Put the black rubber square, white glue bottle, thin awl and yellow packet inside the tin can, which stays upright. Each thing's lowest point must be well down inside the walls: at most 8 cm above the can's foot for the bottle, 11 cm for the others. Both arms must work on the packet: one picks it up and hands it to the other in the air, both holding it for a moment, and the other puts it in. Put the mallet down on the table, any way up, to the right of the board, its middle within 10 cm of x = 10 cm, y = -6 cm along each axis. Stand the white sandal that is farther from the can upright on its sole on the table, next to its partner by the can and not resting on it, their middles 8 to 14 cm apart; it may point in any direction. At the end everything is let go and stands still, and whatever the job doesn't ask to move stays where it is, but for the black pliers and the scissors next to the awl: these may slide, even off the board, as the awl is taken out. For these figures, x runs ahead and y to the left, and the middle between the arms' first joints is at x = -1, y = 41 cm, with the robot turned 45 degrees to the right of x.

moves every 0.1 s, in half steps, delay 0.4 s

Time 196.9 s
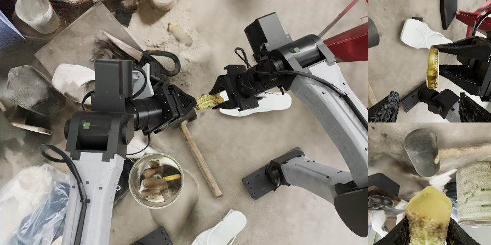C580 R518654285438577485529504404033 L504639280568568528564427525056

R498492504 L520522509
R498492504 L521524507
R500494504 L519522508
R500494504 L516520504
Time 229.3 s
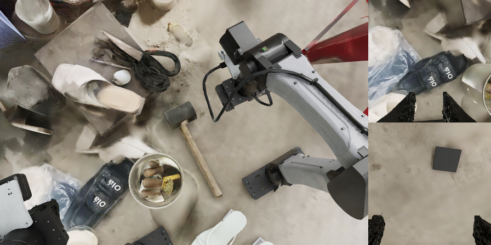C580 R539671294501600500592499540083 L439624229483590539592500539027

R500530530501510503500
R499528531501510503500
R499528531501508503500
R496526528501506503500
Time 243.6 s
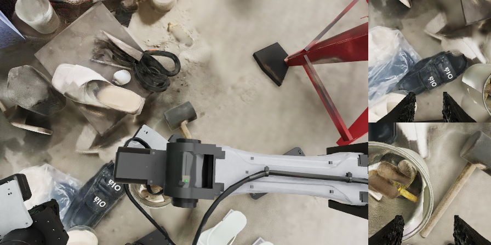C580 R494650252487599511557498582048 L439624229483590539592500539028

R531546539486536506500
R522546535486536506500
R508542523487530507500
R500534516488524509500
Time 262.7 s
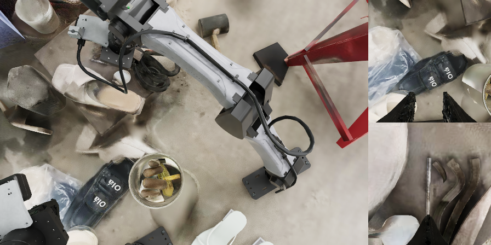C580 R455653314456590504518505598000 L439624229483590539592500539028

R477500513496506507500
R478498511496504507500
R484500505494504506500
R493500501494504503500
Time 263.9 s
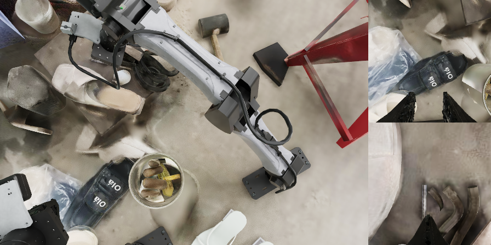C580 R449655316451587502518508598000 L439624229483590539592500539028

R501506498499500497500
R500514496500502496500
R499524493
R499532490
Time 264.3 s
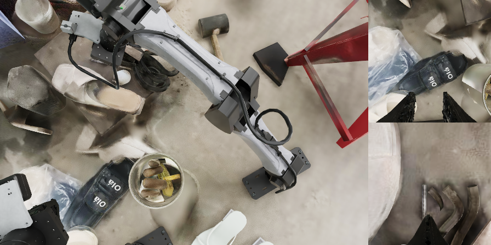C580 R449655316451587502520509598000 L439624229483590539592500539028

R501520494
R501510498506500501500
R501516498
R501520498
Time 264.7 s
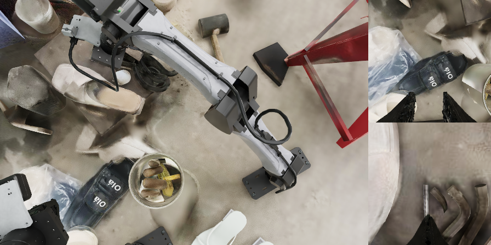C580 R448659315453588500521511597000 L439624229483590539592500539028

R504520497
R506522497
R508522493
R510522490501500494500
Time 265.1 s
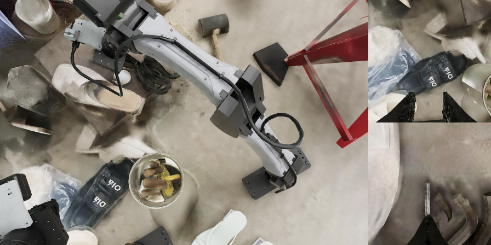C580 R448660315451587501521510597000 L439624229483590539592500539028

R509522487499500493500
R511524483499500493500
R510522481499500490500
R509520480499500490500
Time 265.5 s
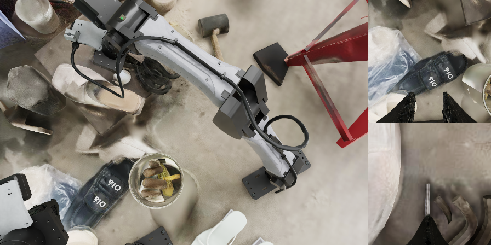C580 R448660315449586502521510597000 L439624229483590539592500539028

R507510483497500489500
R507498488497500489500
R509484491499502490500
R511472497500502491500
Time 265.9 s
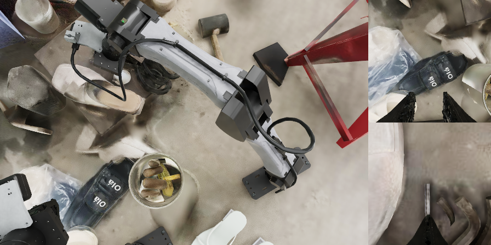C580 R447660314448585503520509597000 L439624229483590539592500539028

R528470495499502493500
R538470493500502496500
R538486493499502493500
R532478495
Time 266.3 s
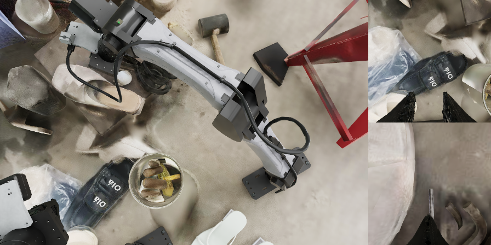C580 R446657312448585502520510598000 L439624229483590539592500539028

R522460501
R522460501
R523462503
R523462503
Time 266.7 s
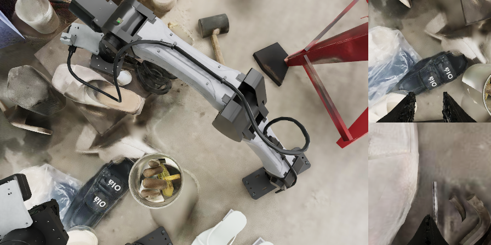C580 R447658311450587501520511597000 L439624229483590539592500539028

R520468501
R514482499
R511500501
R507510504
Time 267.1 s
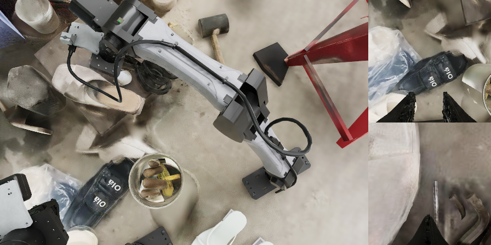C580 R448656311450586501520510597000 L439624229483590539592500539028

R504512505
R502506505
R500506504
R498504504
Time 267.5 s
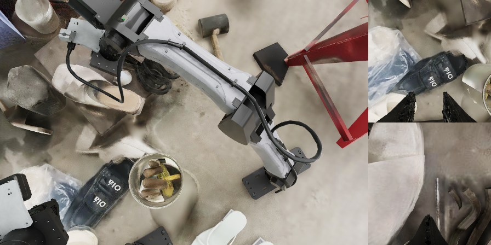C580 R449652310449586503520509597000 L439624229483590539592500539028

R496504503
R496504503
R497504501
R497504501
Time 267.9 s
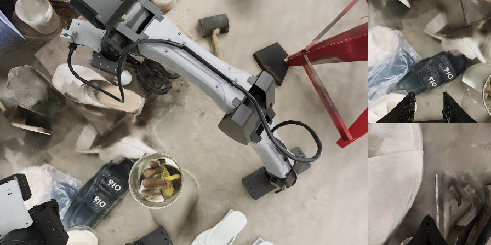C580 R450652310450586503520509597000 L439624229483590539592500539028

R497504501
R497504501
R497504501
R497504501
R497504501
R486510506500498500516
R474514511503496499516
R463518514505494498512
R463526510505494496500
R479538500501496494500
R494542494499496493500
R499536488498496492500
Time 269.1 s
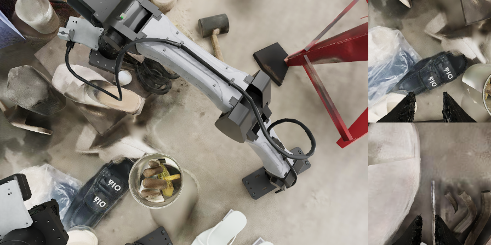C580 R447652312448585504520507598015 L439624229483590539592500539028

R493518492
R488506496504498505500
R488510496504498505500
R491504495504498505500
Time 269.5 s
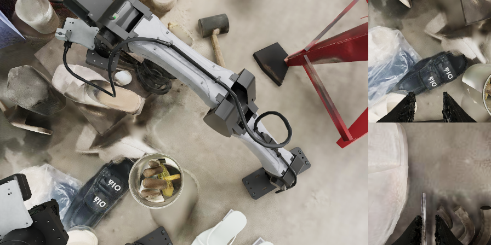C580 R445658314451587503519507598015 L439624229483590539592500539028

R491510495
R491510495
R491514495
R494518494
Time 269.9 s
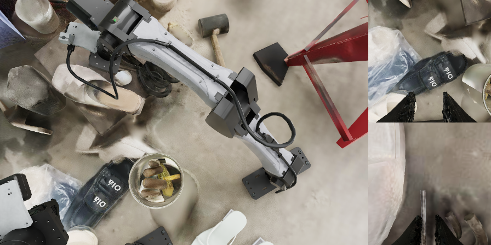C580 R446661314452587503519507598015 L439624229483590539592500539028

R494518494
R494518494
R494518494
R494518494
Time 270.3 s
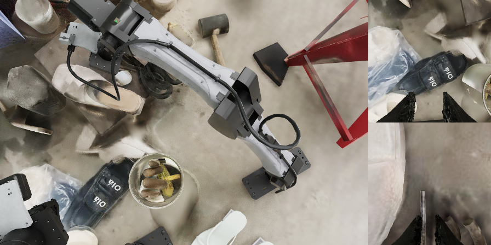C580 R445661314450587503518507598015 L439624229483590539592500539028

R494518494
R495518493
R495518493
R497518494
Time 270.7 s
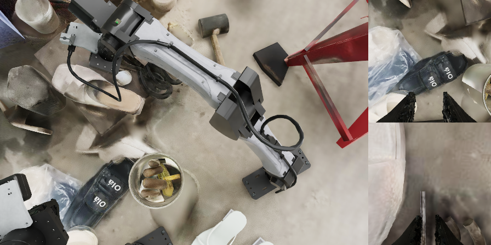C580 R445661314450586504518506598015 L439624229483590539592500539028

R497518494
R498518492
R498518492
R499518493
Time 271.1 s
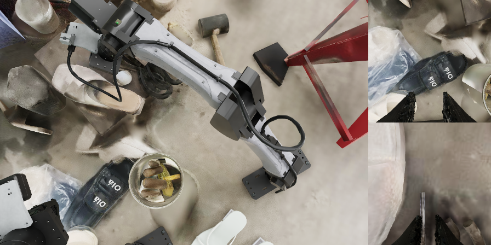C580 R445660314449586504518506598015 L439624229483590539592500539028

R499518493
R501518494
R499518493498500495484
R501518494498500495484
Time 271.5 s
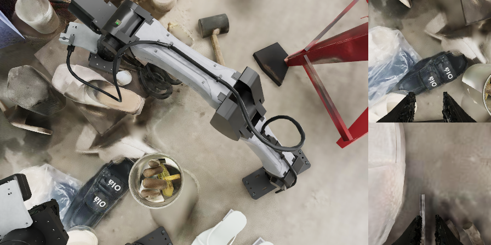C580 R445660314449586505518505598015 L439624229483590539592500539028

R502516492
R502516492
R502516492
R502516492
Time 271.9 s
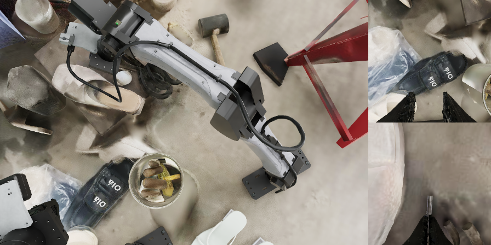C580 R445661314449586505518505598004 L439624229483590539592500539028

R502516492
R502516492
R502516492
R502516492
R502516492
R502516492
R502516492
R502516492
R502516492
R502516492
R502516492
R498500495
R495482497
R497448496498500504496
R507418492499500511496
R541390488502502513496
R559360487505500516496
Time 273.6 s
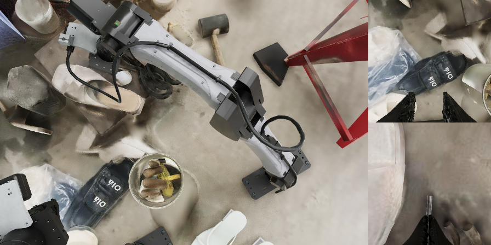C580 R444660314449586505518505598004 L439624229483590539592500539028

R553362490507500517497
R559354487510498519496
R574372485509498516496
R587390481508498511496
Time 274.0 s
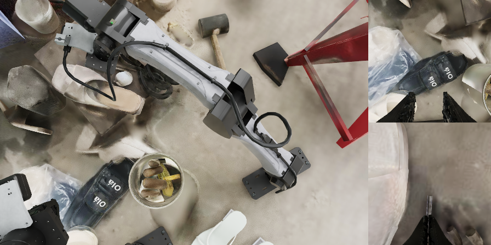C580 R444660313451587504517506598004 L439624229483590539592500539028

R587396474508496515496
R584400466509494521497
R578408460510494524497
R565408460511492531496
